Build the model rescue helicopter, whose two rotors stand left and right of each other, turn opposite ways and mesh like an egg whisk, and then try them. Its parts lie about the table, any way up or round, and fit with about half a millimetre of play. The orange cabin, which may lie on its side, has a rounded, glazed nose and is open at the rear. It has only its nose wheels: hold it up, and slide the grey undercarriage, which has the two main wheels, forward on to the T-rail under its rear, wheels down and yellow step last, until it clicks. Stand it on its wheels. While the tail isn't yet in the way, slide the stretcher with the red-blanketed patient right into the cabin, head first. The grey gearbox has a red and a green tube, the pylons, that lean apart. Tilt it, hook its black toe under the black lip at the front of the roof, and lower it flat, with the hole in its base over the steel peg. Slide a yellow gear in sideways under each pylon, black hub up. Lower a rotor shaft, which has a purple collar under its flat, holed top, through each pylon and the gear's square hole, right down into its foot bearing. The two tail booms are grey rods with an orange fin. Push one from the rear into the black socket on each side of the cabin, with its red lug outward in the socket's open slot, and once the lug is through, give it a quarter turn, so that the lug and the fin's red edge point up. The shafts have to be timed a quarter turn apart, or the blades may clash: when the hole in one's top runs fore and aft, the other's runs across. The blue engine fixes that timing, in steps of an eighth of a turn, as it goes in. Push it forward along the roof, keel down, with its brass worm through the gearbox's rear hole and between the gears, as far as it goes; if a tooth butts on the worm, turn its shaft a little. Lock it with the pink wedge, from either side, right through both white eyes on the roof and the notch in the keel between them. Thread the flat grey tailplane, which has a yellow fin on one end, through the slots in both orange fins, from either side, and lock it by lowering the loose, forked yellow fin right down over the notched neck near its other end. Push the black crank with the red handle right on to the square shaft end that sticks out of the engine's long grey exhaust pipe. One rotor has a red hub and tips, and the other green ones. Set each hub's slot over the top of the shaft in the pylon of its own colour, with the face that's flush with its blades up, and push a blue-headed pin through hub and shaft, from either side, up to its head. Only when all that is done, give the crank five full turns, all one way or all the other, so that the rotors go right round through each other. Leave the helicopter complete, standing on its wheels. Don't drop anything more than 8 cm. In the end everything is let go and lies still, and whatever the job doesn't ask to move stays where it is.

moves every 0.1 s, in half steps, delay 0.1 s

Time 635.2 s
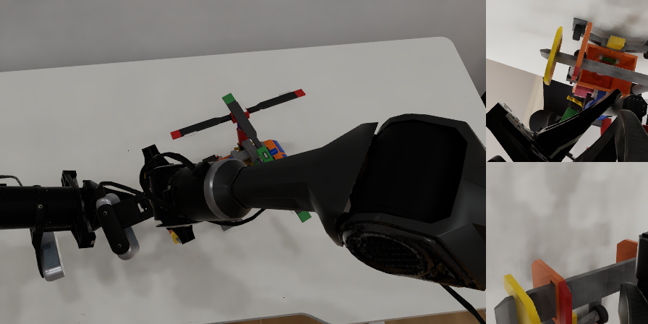C559 R470660326475586544466450580013 L458655317584548525458528586011

L493506511
L493506511
L493508509
L493508509
L493508509
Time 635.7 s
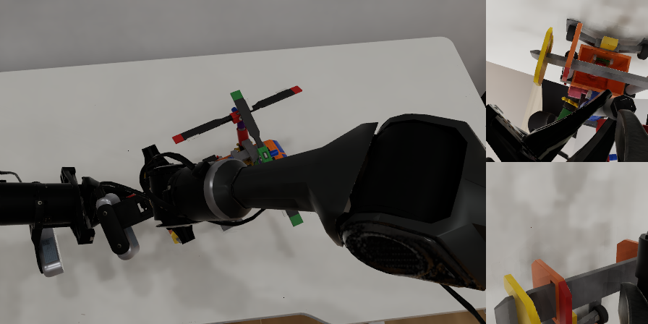C559 R470660326475586544466450580013 L457656318584549525458528586011

L493510507
L495510508
L495510508
L495512506
L495512506
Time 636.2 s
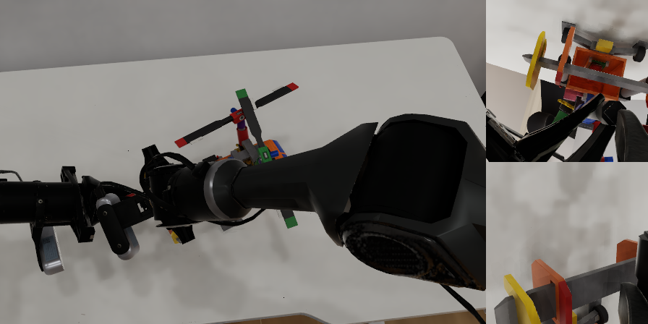C559 R470660326475586544466450580013 L456657320584549526458528586011

L496510504
L498506504
L498504502
L498504502
L498504502
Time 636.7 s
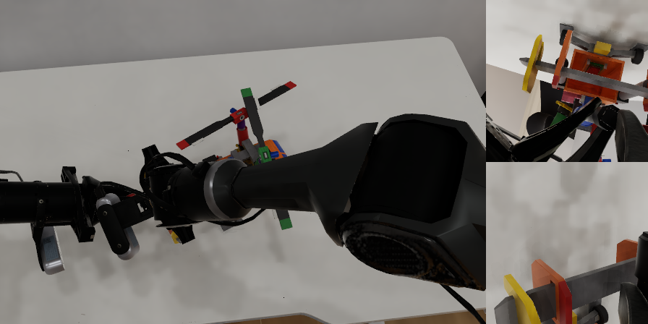C559 R470660326475586544466450580013 L456658320584549525458528586011

L498504502
hold
hold
hold
hold
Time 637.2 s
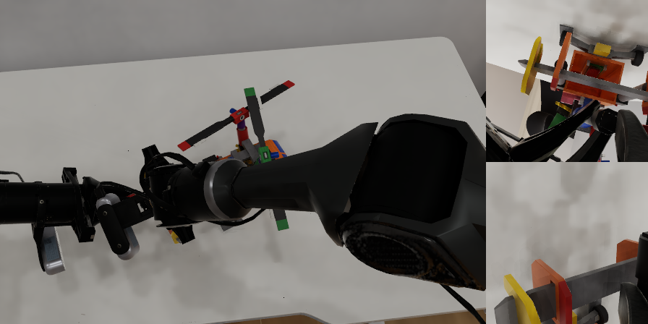C559 R470660326475586544466450580013 L456658320584548525458529586011

hold
L500502500
L500504502
L500506502
L498508502
L498508502
L500508500
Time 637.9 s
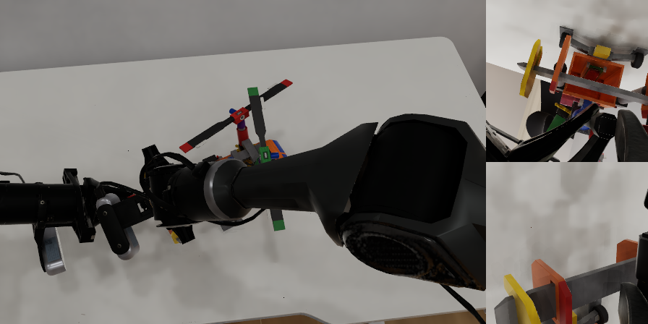C559 R470660326475586544466450580013 L456659320584548525458530586011

L500510500
L500510498
L500510498
L500510496
L500510496
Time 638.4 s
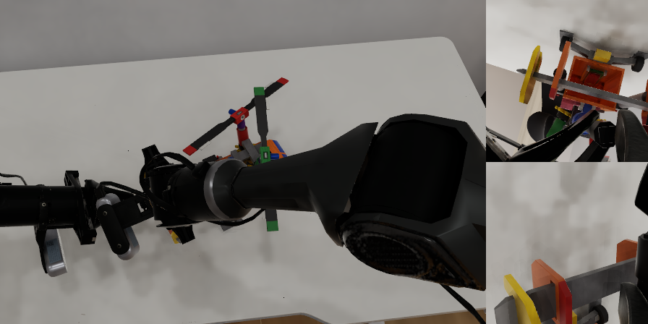C559 R470660326475586544466450580013 L456661320585547525459529586011

L501512494
L503512494
L503510492
L503510490
L503510490
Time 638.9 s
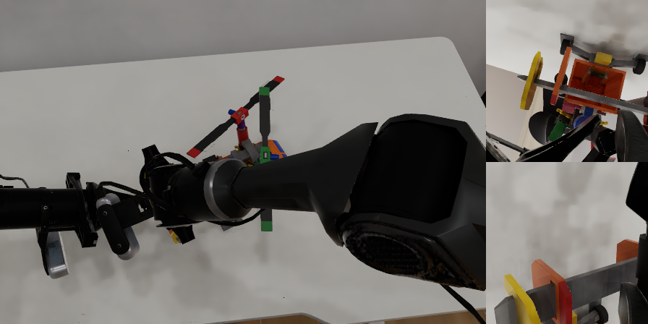C559 R470660326475586544466450580013 L456661319585547525459528587011

L503510490
L505510488
L505510486
L505510486
L508508485
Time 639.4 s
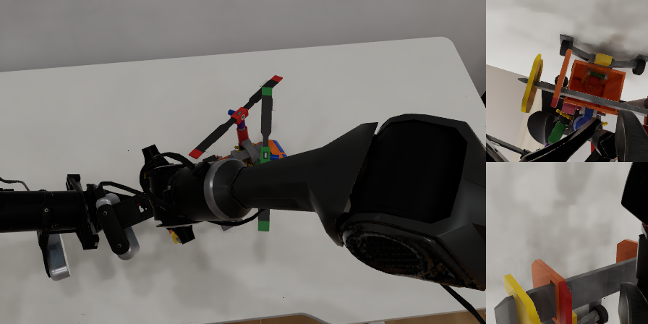C559 R470660326475586544466450580013 L457662319584547526458528586011

L508508483
L510508483
L510506481
L510506479
L510504479
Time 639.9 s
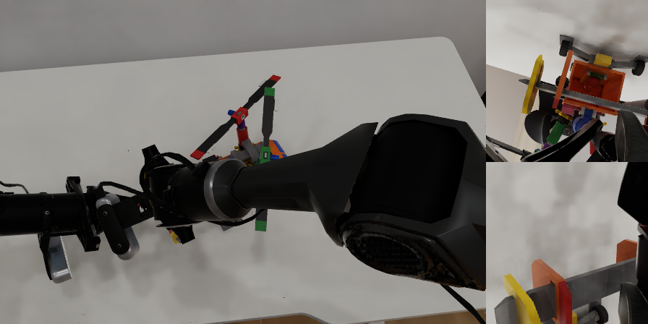C559 R470660326475586544466450580013 L457662318584547527457528586011

L512502477
L512500479
L512498479
L512494483
L510492485
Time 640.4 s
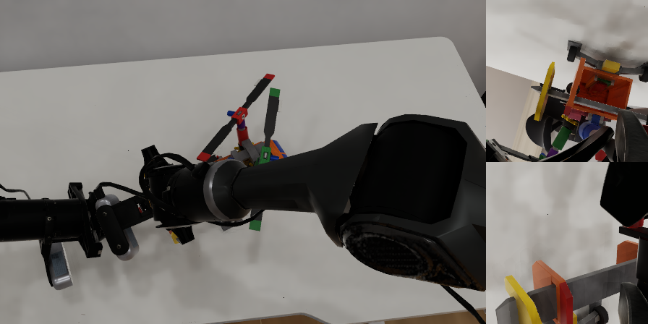C559 R470660326475586544466450579013 L458663315584547526458529586011

L507490489
L507490491
L505488492
L505486494
L505486494
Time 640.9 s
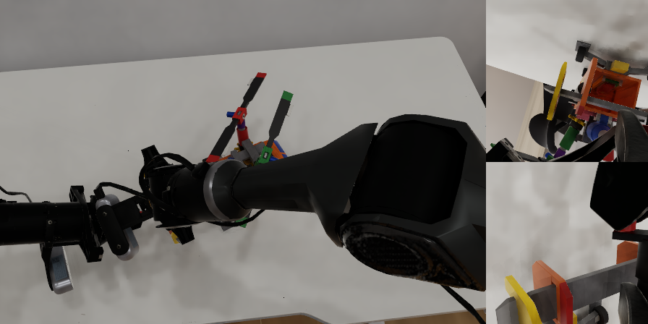C559 R470660326475586544466450579013 L459662314584547525458530586011

L504486496
L502486496
L502484498
L502484498
L502484500
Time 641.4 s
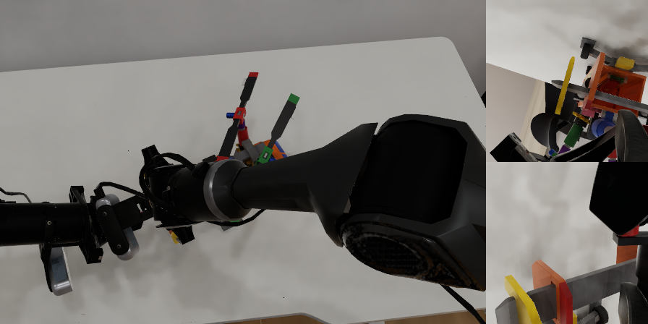C559 R470660326475586544466450580013 L460660313585547525458530586011

L500484502
L498484502
L498486502
L498486502
L498486504
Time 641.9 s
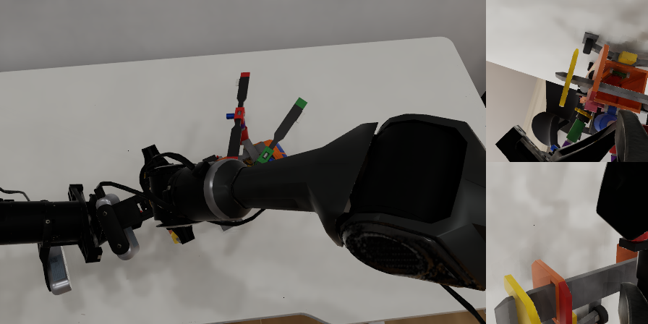C559 R470660326475586544466450580013 L460658313585547524459530586011

L495486506
L495486506
L497488506
L497490506
L498492504
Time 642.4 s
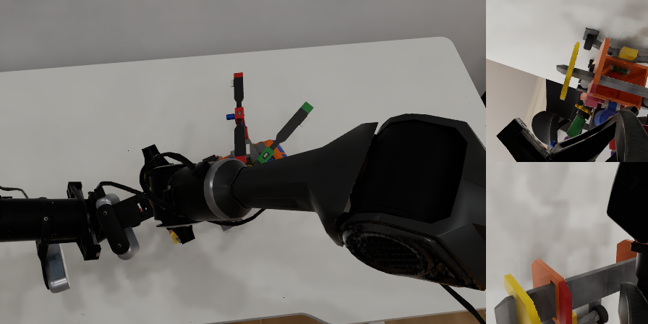C559 R470660326475586544466450580013 L460657313585547524458530586011

L498494504
L498494504
L498494504
L498494504
L498498502
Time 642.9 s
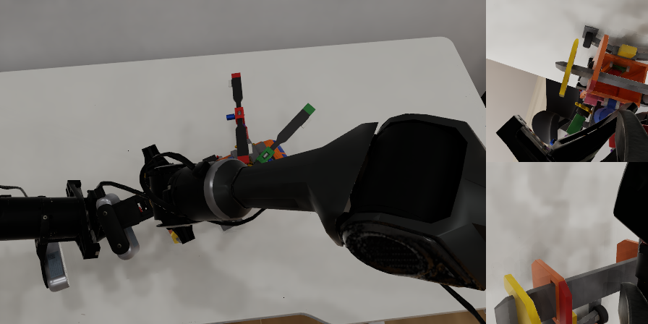C559 R470660326475586544466450580013 L459656314585547525458529586011

hold
hold
hold
L498500500
L498498500
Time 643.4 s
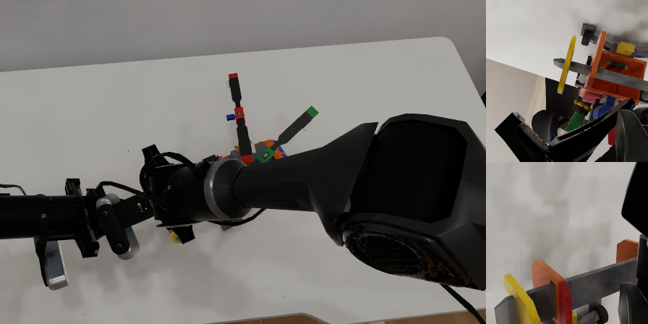C559 R470660326475586544466450580013 L459656314584547525458529586011

L498496504
L495496506
L495498506
L495498506
L495496508
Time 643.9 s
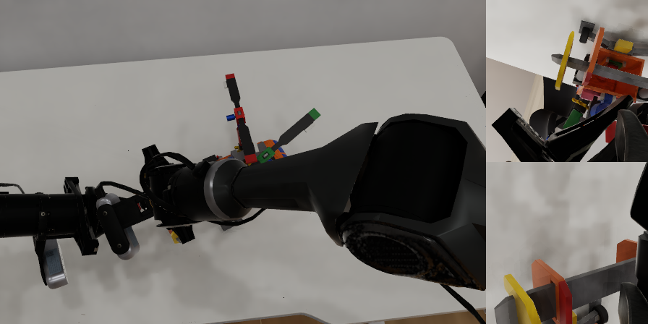C559 R470660326475586544466450580013 L459655314584547526457529586011

L495496510
L495496510
L495498510
L495500508
L497500508
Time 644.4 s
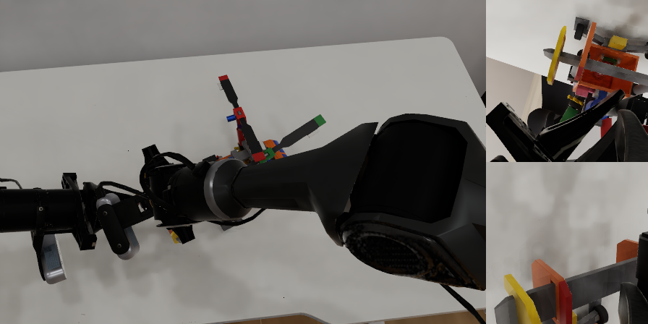C559 R470660326475586544466450580013 L458655316584548526457529585011

L497502506
L497502506
L495504506
L497504508
L497504508
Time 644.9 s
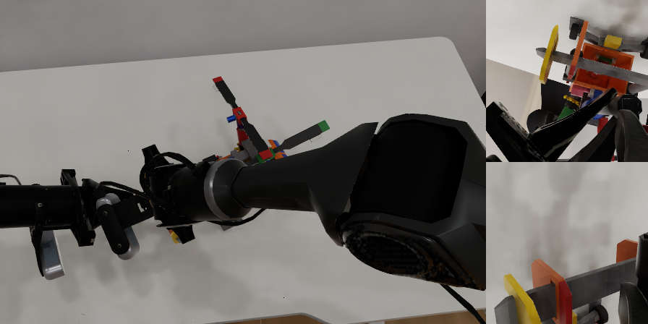C559 R470660326475586544466450580013 L457655318584548526457528586011

L497506506
L497506506
L497508506
L497508506
L497508506
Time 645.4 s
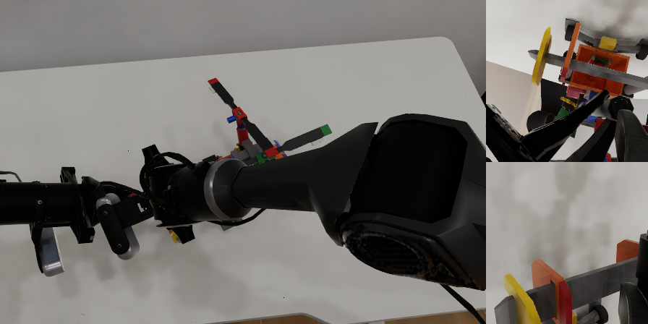C559 R470660326475586544466450580013 L457656319584548526457528586011

L497510506
L498510504
L500510504
L500510502
L500512502
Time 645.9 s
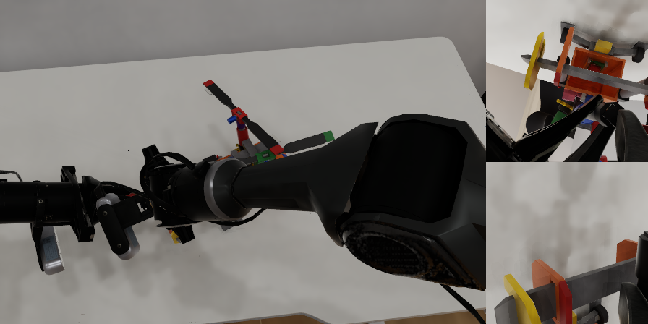C559 R470660326475586544466450580013 L456657320584548526457528586011

L500512502
L500512502
L500512500
L502512500
L502512500
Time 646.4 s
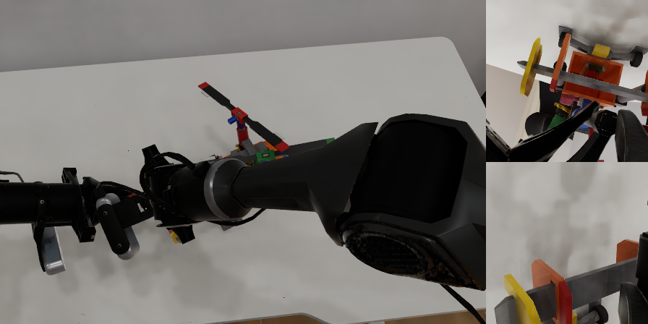C559 R470660326475586544466450580013 L456659320584548525458528586011

L502512498
L502514498
L502514496
L505514494
L505514494
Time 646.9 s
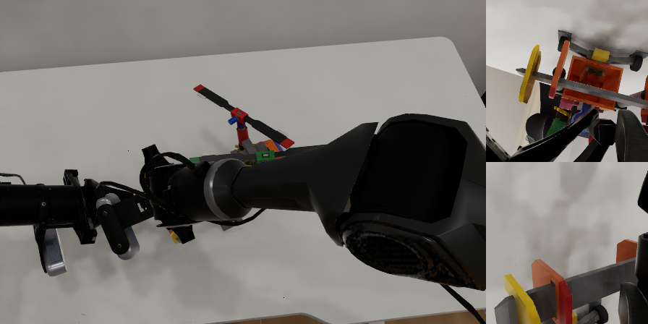C559 R470660326475586544466450580013 L456660320584548525458528586011

L505514492
L505514492
L505512490
L505512490
L505514488
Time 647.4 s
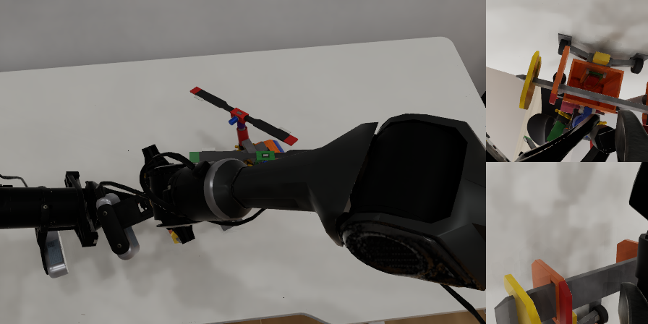C559 R470660326475586544466450580013 L456661319584548526458527587011

L505514486
L505512486
L505512486
L508512485
L508512483
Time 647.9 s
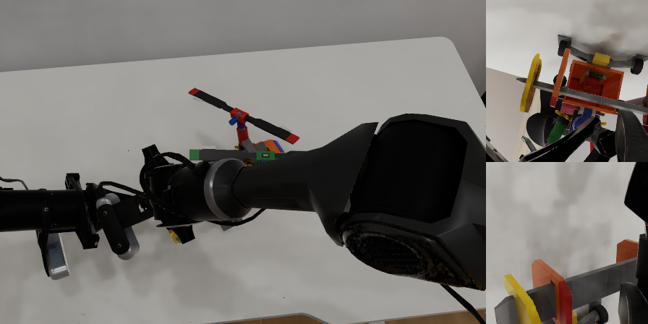C559 R470660326475586544466450580013 L457662319584548527457527586011

L510510483
L510510483
L508510485
L508510485
L510510485
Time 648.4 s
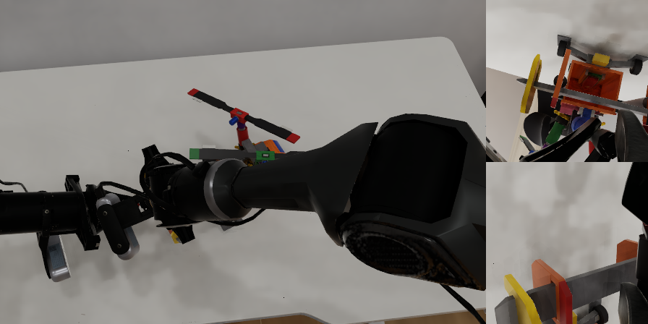C559 R470660326475586544466450580013 L457662319583548528456527586011

L510510485
L507508487
L505504490
L502502496
hold
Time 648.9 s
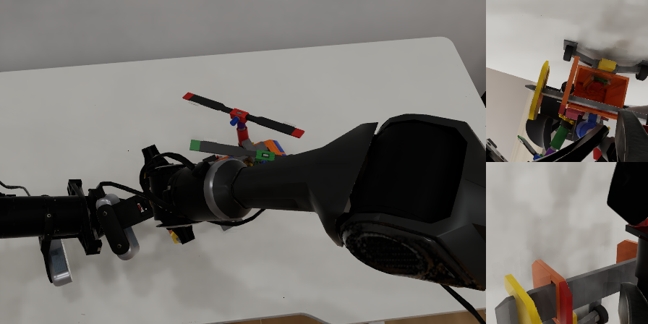C559 R470660326475586544466450579013 L457663317584548526457528586011

hold
hold
R500500502500500500514 L500500500500500500514
R500500502500500500514 L500500500502500500514
R500500500500500500509 L500500500502500500510
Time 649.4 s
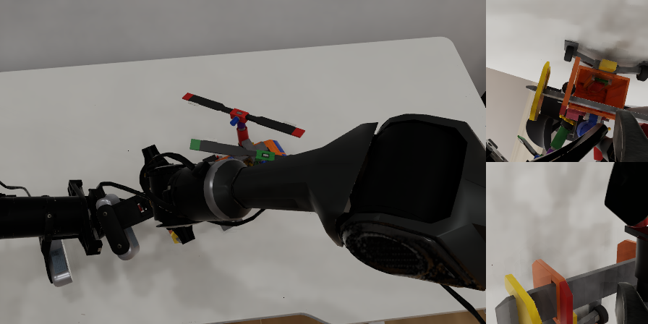C559 R470660326475586544466450579025 L458663317584548526458528586023

R500498502
hold
hold
R505486492 L486490495
R508472485 L473482491
R512456477 L459474488
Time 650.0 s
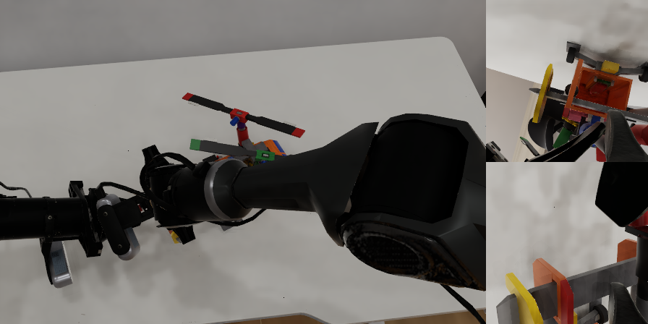C559 R471659325475586544466450579025 L457663316584548525458528586023

R511450475 L453468489
R510458479 L463470492
R512468483 L471474493
R514474483 L474476495
R512476485 L476478496
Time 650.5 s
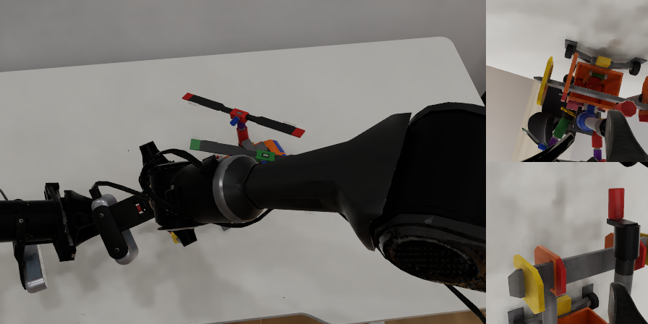C559 R472650322473586544465449579025 L449659313584548525458528586023

R509478487 L478480498
R507480489 L480480498
R509480489 L482480498
R509482489 L482482498
R509482489 L482482498
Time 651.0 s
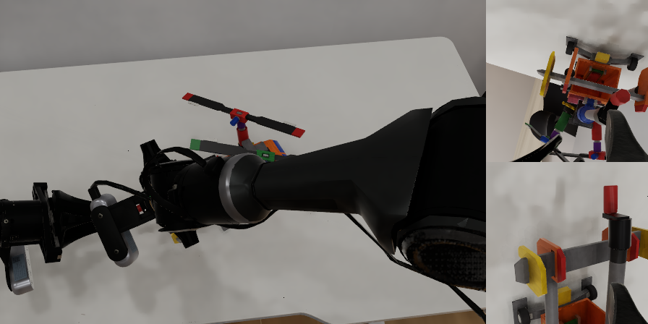C559 R473647320473586544466449579025 L446657312584548525458528586023

R507488491 L488486501
R505492494 L492488501
R504494496 L496490504
R504496496 L496490504
R504496496 L496490504
R504496496 L496490504
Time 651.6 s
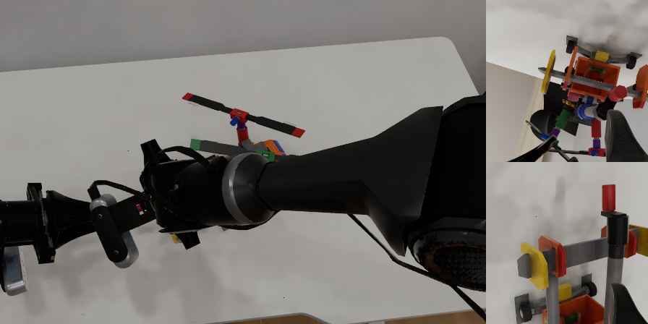C559 R473646319474586544466449579025 L445656312584548526458528586023

R502496498 L496492504
L498496502
hold
hold
hold
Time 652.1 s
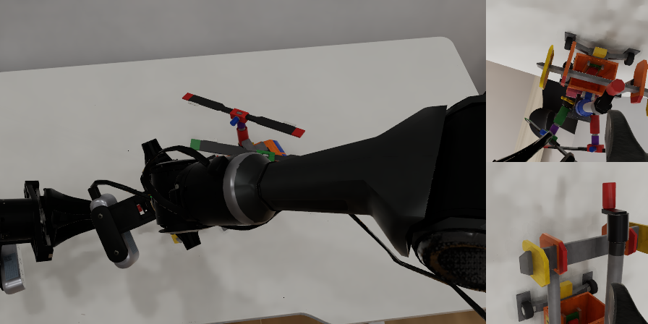C559 R474646319474586544466449579025 L445655312584547526458528586023

hold
hold
hold
hold
hold
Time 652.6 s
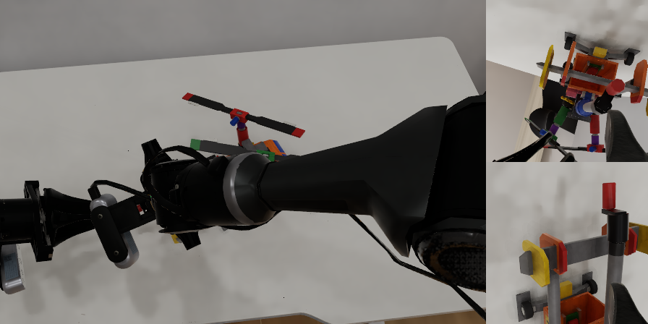C559 R474646319474586544466449579025 L445655312584547526458528586023

hold
hold
hold
hold
hold
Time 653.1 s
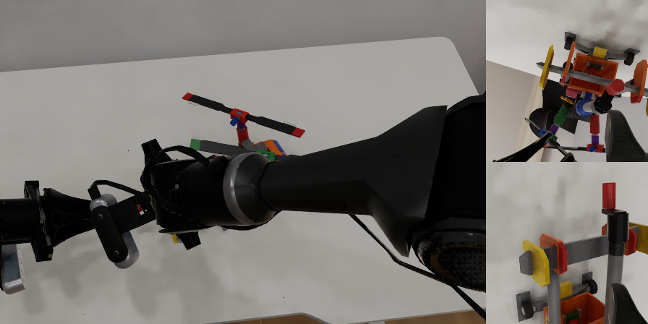C559 R474646319474586544466449579025 L445655312584547526458528586023

done
